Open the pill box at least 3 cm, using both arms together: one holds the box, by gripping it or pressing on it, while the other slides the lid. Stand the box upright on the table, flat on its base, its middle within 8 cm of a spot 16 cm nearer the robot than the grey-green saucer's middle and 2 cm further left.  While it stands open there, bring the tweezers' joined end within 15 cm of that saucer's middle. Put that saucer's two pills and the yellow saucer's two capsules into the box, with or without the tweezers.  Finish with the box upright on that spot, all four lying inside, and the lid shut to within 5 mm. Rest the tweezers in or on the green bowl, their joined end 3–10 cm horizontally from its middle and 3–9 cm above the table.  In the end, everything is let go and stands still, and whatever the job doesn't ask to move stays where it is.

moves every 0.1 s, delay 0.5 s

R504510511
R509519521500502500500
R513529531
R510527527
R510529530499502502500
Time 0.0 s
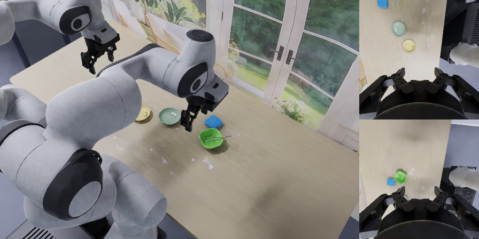C550 R513702417501600498442499419085e442617324 L425703486500600500438500422085e353618392

R511530534499503502500
R513532539500504501500
R509525532500503501500
R509527533500503502500
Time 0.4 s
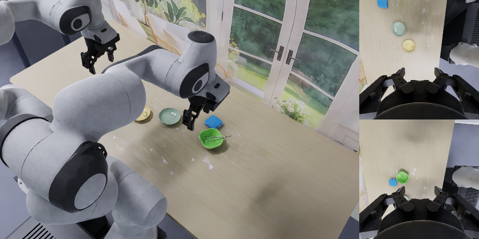C550 R516706421502600499442501419085e444616327 L425703486500600500438500422085e353618392

R511529536500503502500
R513532540501504502500
R509526532500503502500
R509528533500503502500
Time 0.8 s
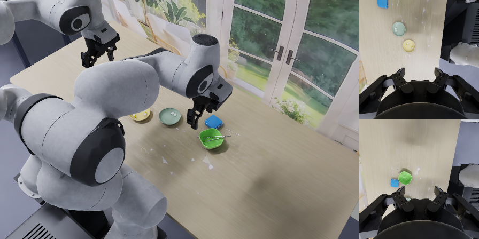C550 R519713428503600498440500420085e451612337 L425703486500600500438500422085e353618392

R510530536500503502500
R512533540501504501500
R509527532501503501500
R510529533500503501500
